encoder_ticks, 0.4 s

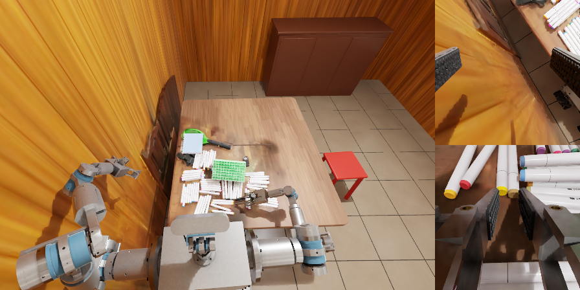R joints 113 -61 -100 -65 86 86 -91, 405 -202 24, 10 82 -57, 99 -12 0, 22. L joints 96 -107 -60 -114 -48 -47 -90, 456 370 459, 56 -2 -83, -51 -79 -32, 93. Camera -125 -38 1325, 62 -4 -78, -7 -100 -1
3331,1357,912,1309,3030,3021,1012,22,3144,825,1368,749,1499,1519,1026,93

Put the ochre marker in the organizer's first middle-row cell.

3343,1334,899,1319,3013,3004,1016,23,3143,824,1366,744,1497,1522,1027,93
